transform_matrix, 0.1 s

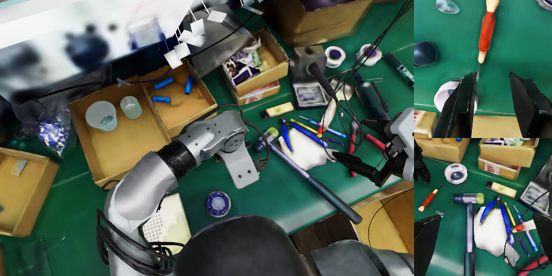R 174 -278 207, 75 31 -59, 39 -92 0, 82. L 260 -78 64, -1 -6 -100, -9 99 -5, 30. Camera 107 27 651, 34 -12 -93, -34 -94 0
right matrix: 0.539 0.388 0.748 0.174 0.228 -0.922 0.314 -0.278 0.811 0.002 -0.586 0.207; gripper: 0.082
left matrix: -0.996 -0.091 -0.009 0.260 -0.091 0.994 -0.056 -0.078 0.014 -0.054 -0.998 0.064; gripper: 0.030

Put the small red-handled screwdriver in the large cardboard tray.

right matrix: 0.539 0.388 0.747 0.174 0.229 -0.921 0.314 -0.278 0.811 0.002 -0.586 0.207
left matrix: -0.999 -0.039 -0.013 0.253 -0.038 0.998 -0.039 -0.082 0.014 -0.039 -0.999 0.061
